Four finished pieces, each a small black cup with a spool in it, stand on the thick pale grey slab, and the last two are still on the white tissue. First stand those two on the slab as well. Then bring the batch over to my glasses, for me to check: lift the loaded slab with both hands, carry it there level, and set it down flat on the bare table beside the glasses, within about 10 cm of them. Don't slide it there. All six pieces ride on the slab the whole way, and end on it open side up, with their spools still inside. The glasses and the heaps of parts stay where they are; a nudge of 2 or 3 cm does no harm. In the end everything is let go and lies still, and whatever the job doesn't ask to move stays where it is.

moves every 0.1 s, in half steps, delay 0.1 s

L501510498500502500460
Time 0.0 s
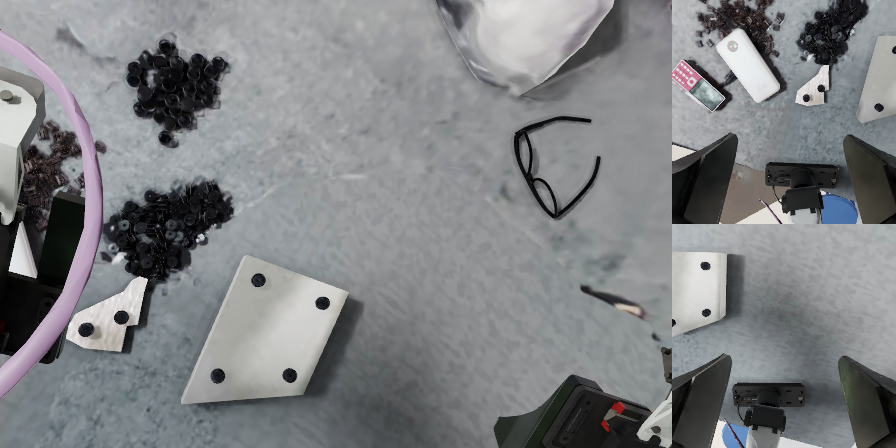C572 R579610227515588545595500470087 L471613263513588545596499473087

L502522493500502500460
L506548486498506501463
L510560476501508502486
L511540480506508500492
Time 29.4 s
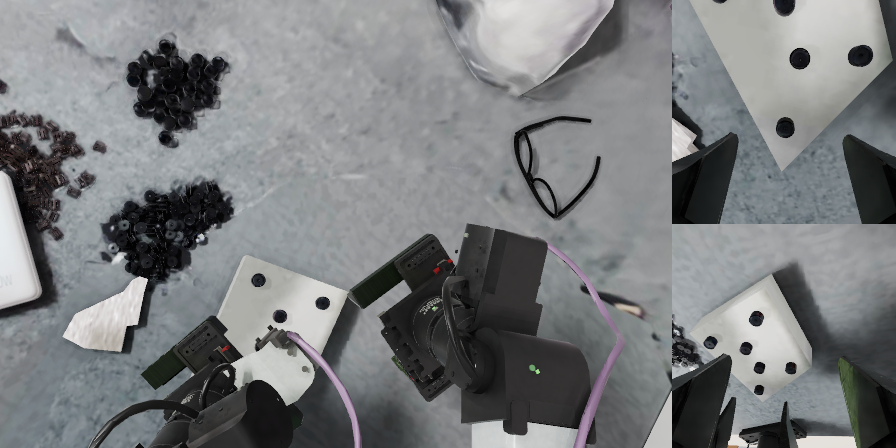C572 R557656250506598518559511420087 L516671233542583537567499425086

R478550525494526508500 L507484504518516476500
R478544518494520508500 L508482506517514479500
R478538512494518508500 L510482506516512481500
R478536510494514508500 L507484502514512482500
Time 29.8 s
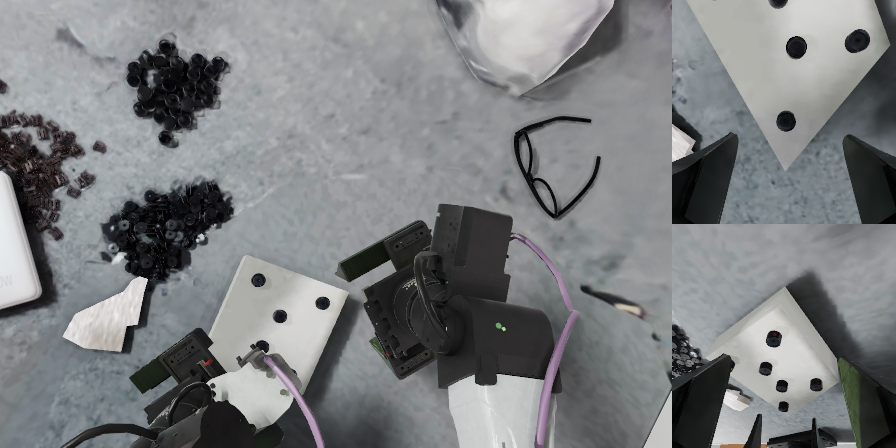C572 R555663254505599516549512413087 L514672232550577539563499422086

R479534506494512508500 L507482502512512484500
R480530503494510508500 L507482504512510484500
R482528501493508506500 L509482504511510487500
R482528501493508506500 L509484504511508487500
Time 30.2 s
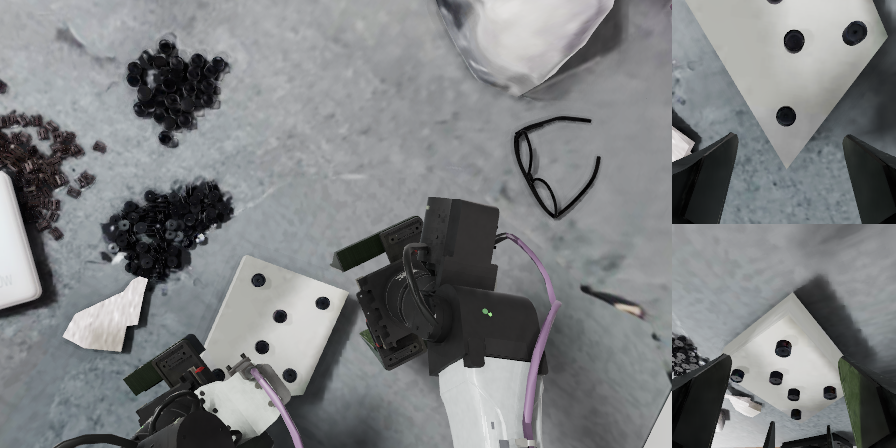C572 R554666256504599515543512411087 L513673231554574540560499420086

R479528499491508506500 L507484504511508487500
R481528499491506506500 L507484504511508487500
R482524496493504506500 L510482506511508487500
R484516496495502505500 L512480507509508489500
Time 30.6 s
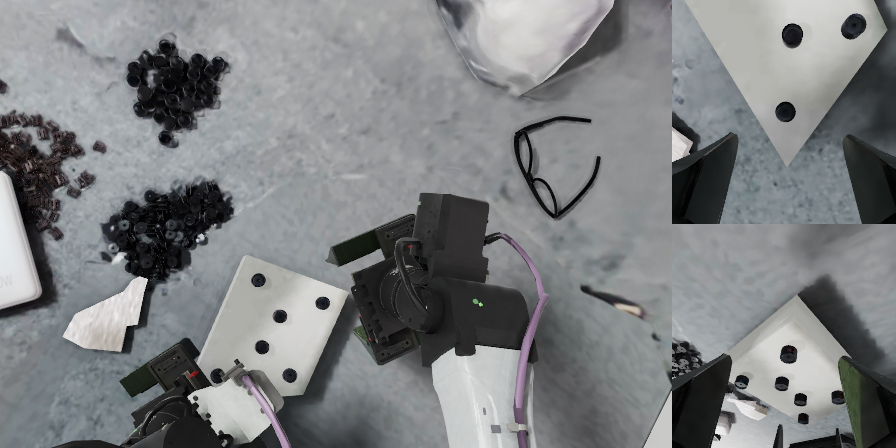C572 R553669257504599514540511409087 L512673230556573540559499419086

R486512494495502504500 L512480507508506490500
R487512491493502504500 L512480507508506490500
R487512491493502504500 L512480507508504490500
R487512491493500504500 L510482508506504492500
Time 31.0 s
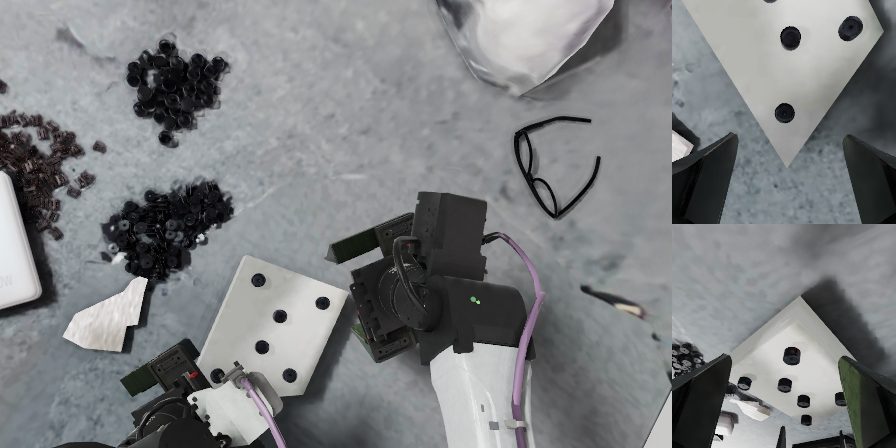C572 R552669258503599515540512409087 L513672230558571541558499419086

R490512492495500504500 L507490504505504495500
R492510494 L502496501
R496506495
R499502496
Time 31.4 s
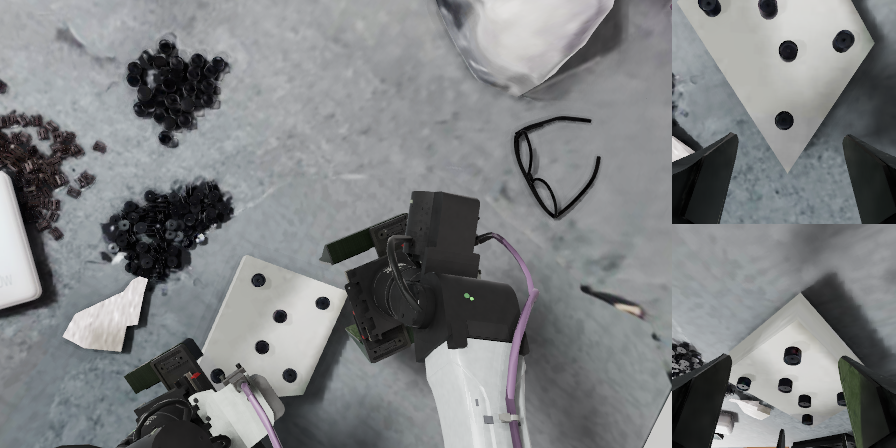C572 R551670257502599513539511409087 L514671231561568541556500417086

hold
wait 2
R499512496 L499512502
R496524495 L501522502
R495538497 L501534504
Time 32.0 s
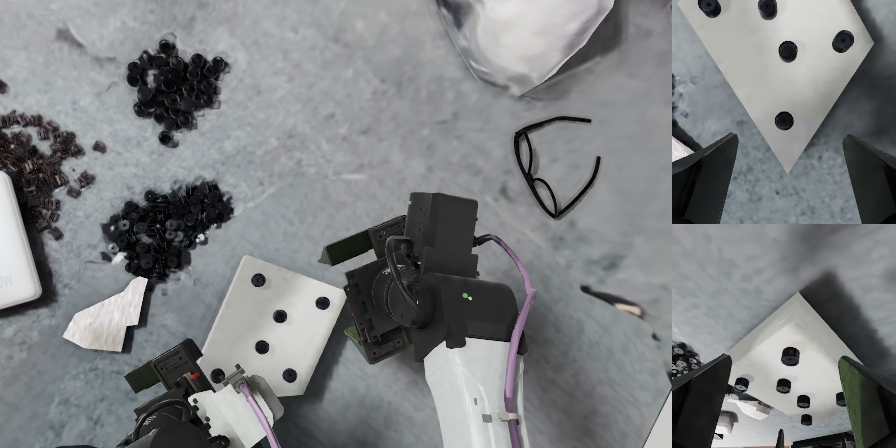C572 R551671256501599512539510409087 L514671231561568541556500417086

R497540505 L505536505
R499536511 L506534507
R502524514506502498500 L508524506
R502518514508502498500 L508516506
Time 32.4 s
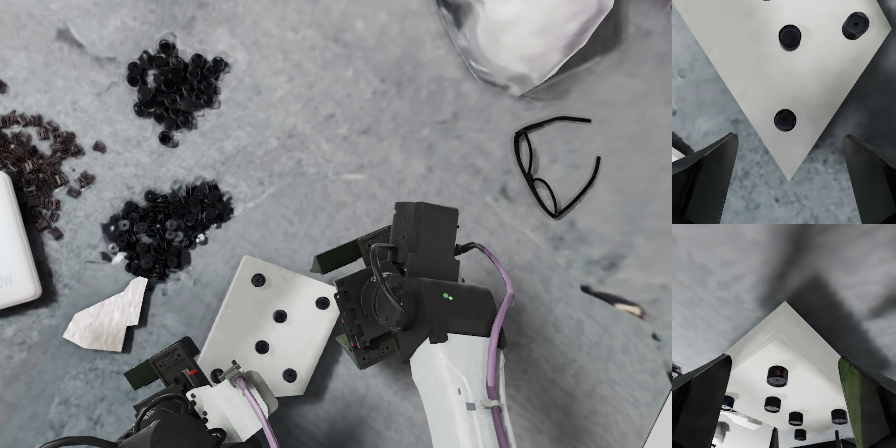C572 R550678254501600509539508408087 L513677231560569541557499418086

R502516514508500498500 L510512506
R501516512 L507516504
R501516512 L505518503
R503512512 L505514503
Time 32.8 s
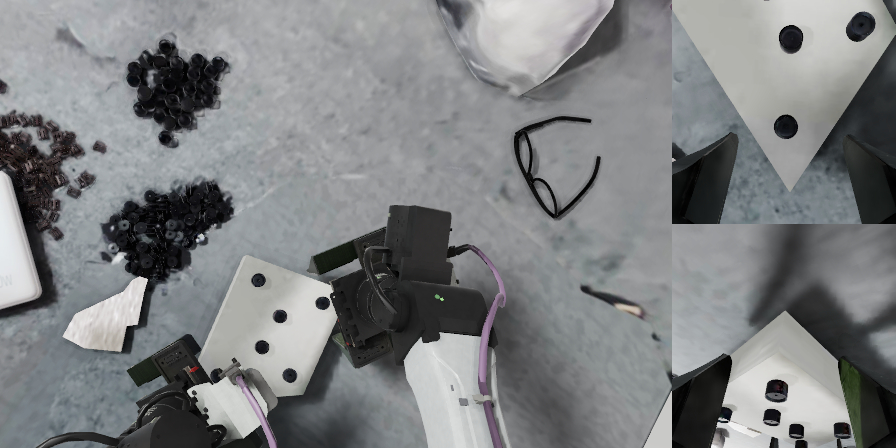C572 R550681255501599510539509408087 L514680232561568541557500418086

R503510510 L505512503
R503510510 L505512503
R503508510 L502512501
R502504508 L502510499
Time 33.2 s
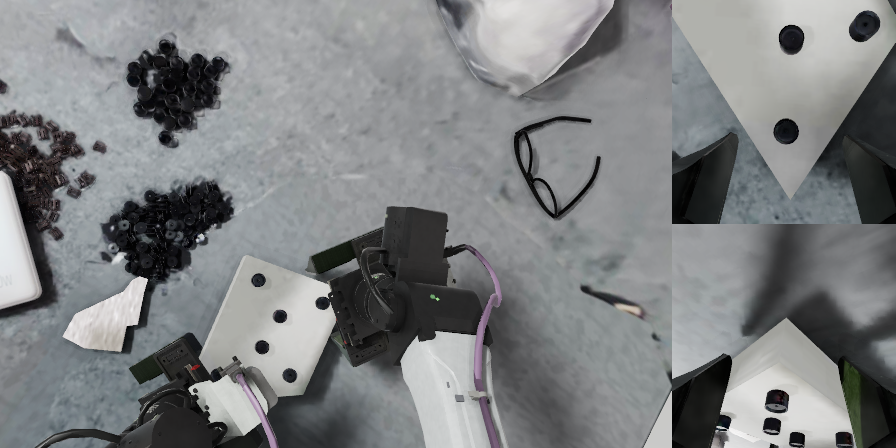C572 R550683255501599511539510408087 L515681232561567542557500418086

R503502510 L502506499
R502500508 L500506500
R502500508 L499508498
R502500508 L499508498
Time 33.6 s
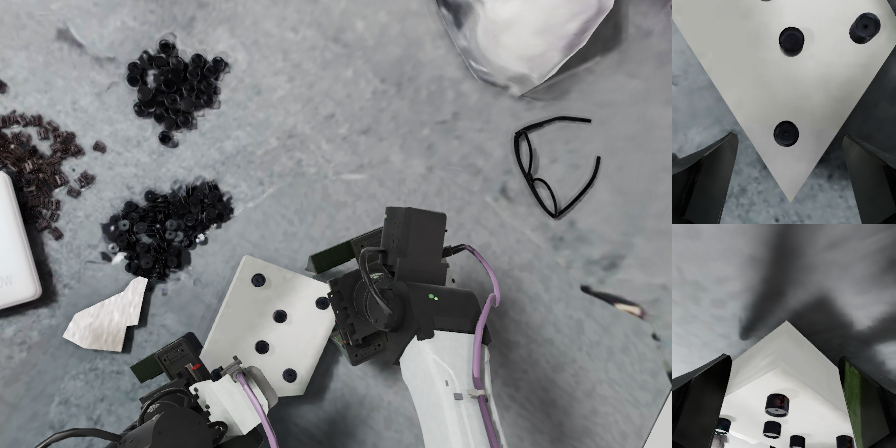C572 R550683255501599511539510408087 L515681232561567542557500418086

R502500506 L499508498
R501500504 L499504498
hold
hold
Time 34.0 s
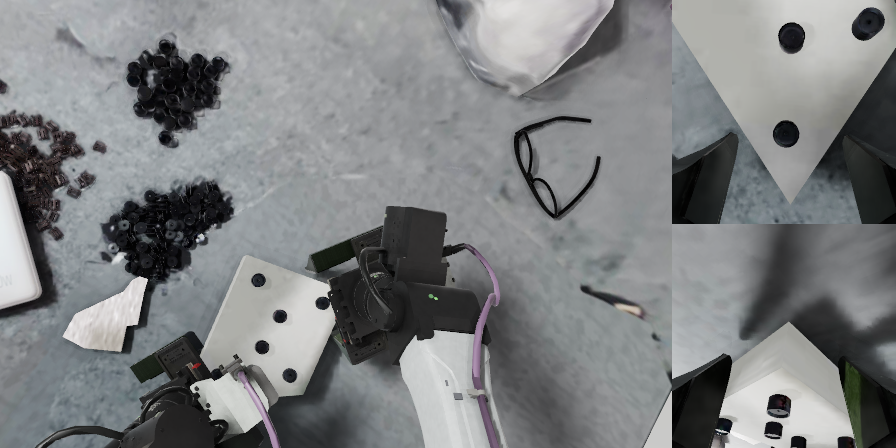C572 R550683256501599512539511409087 L515682232561568541557500418086

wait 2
R495500495499500502473 L505496503501500498464
R490500492499500502473 L510492506503500495464
R490500492499500502481 L510492506503500495476
R489500491497500503494 L510492506503500495488
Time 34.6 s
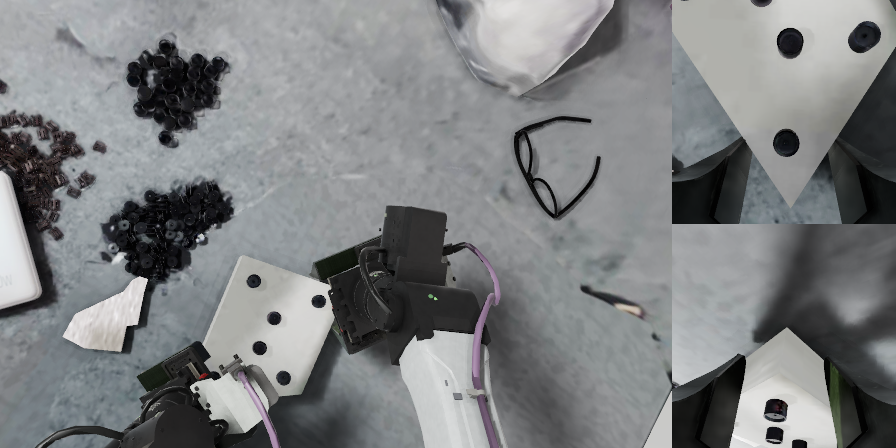C572 R550683256502599513539511409064 L515682232561568541557500418061

R489500491497500503494 L510492506503500495488
R489500491497500503494 L510492506503500495488
R489500491497500503504 L510492506
R484494486497498505500 L517478510506500492490
R478488481496498507500 L527466515509500487490
R480474481496498507500 L534448520510500485490
R482460480496498507500 L542430524510500485490
R495446483496498507500 L555416527510500485490
R506432486496498507500 L566402530512500484490
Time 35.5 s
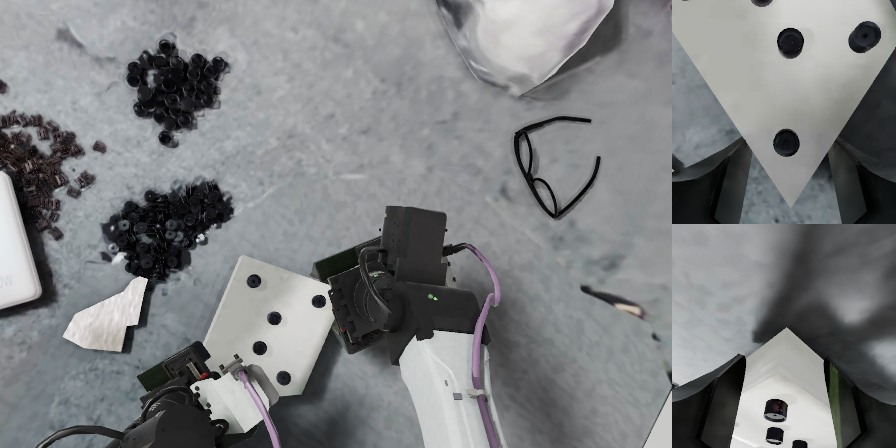C572 R550683256502599513538511408063 L515681232560569541557500418061

R524424489496498507500 L579400532512500482490
R530426488496496509500 L583406529511500480490
R527436486494496510500 L580418526509500481490
R521444484494494510500 L568426521508500483490
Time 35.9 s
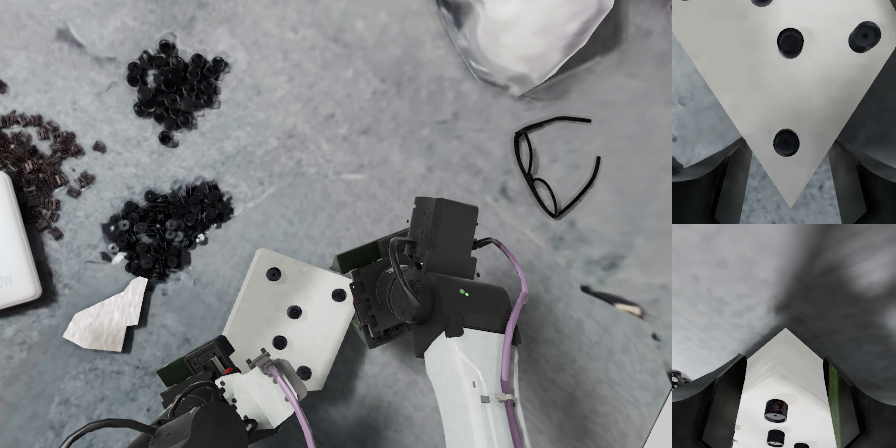C572 R555678258504599513537511408062 L520676234559569542557501418061

R512452484494494510500 L559434519508498485490
R506460484494494510500 L552440517506498486490
R502466483494494510500 L547446514505498486490
R500468484492494510500 L543448513505498488490
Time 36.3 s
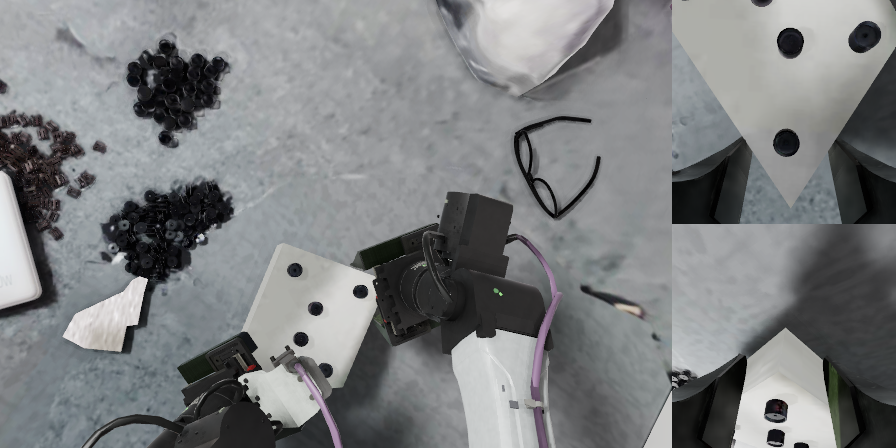C572 R561673259505599514537512408062 L525672235560568542556501417061

R500470484492494510500 L541450512503498489490
R502472483492494510500 L538454510503498489490
R502476483492496510500 L536458509504498491490
R497482482492494510500 L531460508504498491490
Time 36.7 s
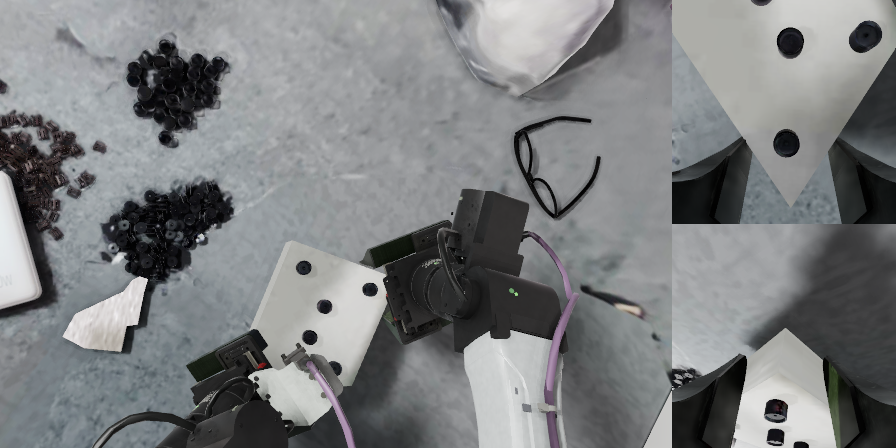C572 R563671260505599515537512408062 L527671236560568542556501417061

R493482483492496510500 L527462509504498491490
R489484484492496510500 L525462510504498491490
R489484484492496510500 L525462510504498491490
R489484484492496510500 L525462510504498491490
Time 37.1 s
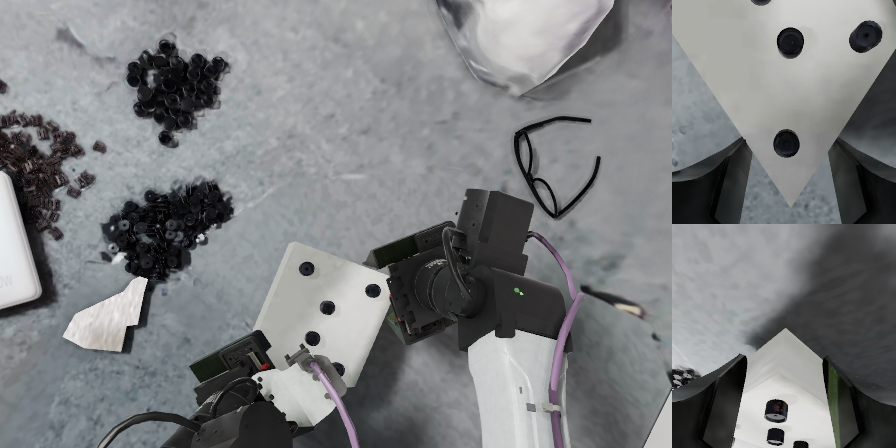C572 R564671259505599514537511408062 L528671236560568542556501417061

R489484484492496510500 L524464510503498489490
R487488483492496510500 L521470509503498489490
R485496481492496510500 L519476507503498489490
R483500482492496510500 L516480506504498491490
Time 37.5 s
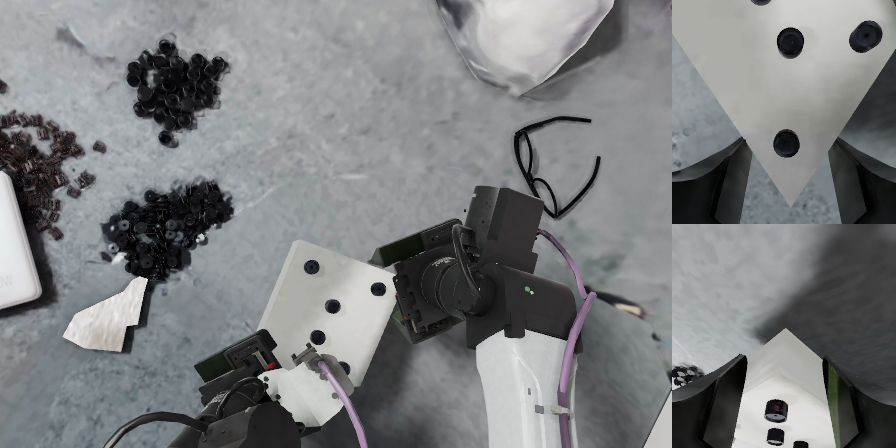C572 R565669260505599515538512408061 L529669236560568542556501417061

R481502484494496510500 L515480508504498491490
R482500486494498508500 L513482509504498491490
R482500486494498508500 L513480509504498491490
R482500486496498507500 L513482509504498491490
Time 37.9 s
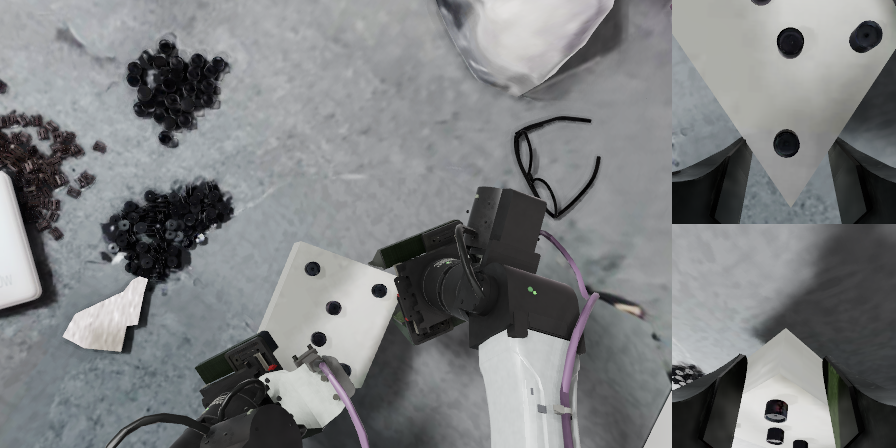C572 R565669259504599514538512408061 L529668236560568542556501417061

R482500486496498507500 L513482509504500491490
R484500486496498507500 L513482509504500491490
R484500486496498507500 L513482509504500491490
R482500486494498508500 L513482509504500491490
R482500486496498507500 L513482509504500491490
R484500486496498507500 L513482509504500491490
R484500486496498507500 L513482509504500491490
R486502485494500508500 L518480512504500491490
R489502484494502508500 L523476515505502488490
R502504483494506508500 L536474519505508488490
R514504482494510508500 L548472524505512488490
R532506481494518508500 L564472530506520486490
R543506482496522507500 L572472536506526486490
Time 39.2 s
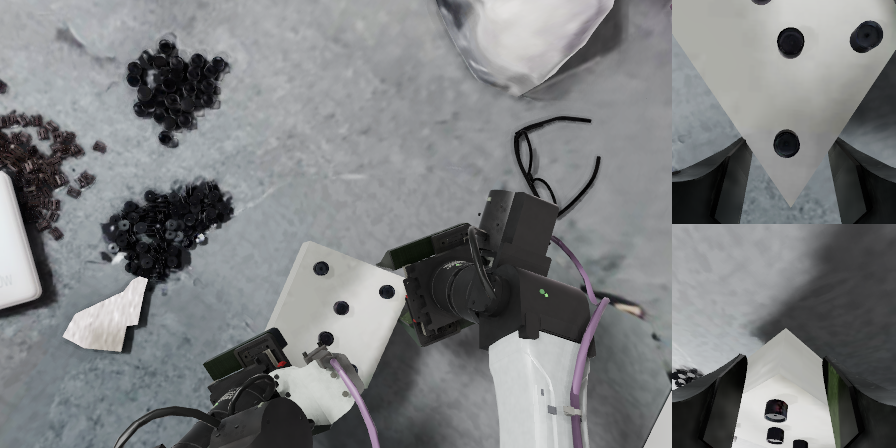C572 R569669259504599514535512407061 L532668236561569539554501416061

R552504484496526507500 L582470542508530483490
R558504486496528507500 L589468544508532483490
R561502489496530507500 L592466548509534481490
R561502488496530507500 L593468545507536481490
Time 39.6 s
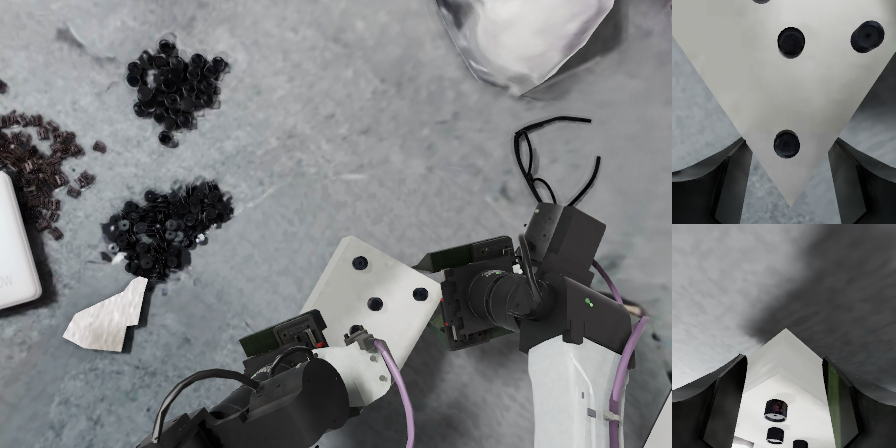C572 R580669257505599513522512403061 L541669240564571530542500409061

R558502486496532507500 L595468545507538479490
R558504484496532507500 L595468543505538480490
R555504483494532508500 L595470538505538480490
R551508480494532508500 L595470536503538481490
